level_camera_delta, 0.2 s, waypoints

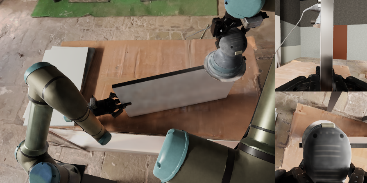R 227 588 483, 0 100 0, -99 0 -15, 75. L -191 890 405, 99 -2 15, 15 1 -99, 20. Camera 1073, -14 88 45, 99 16 0

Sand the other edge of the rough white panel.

R514500502500500500460 L500500500500500500480
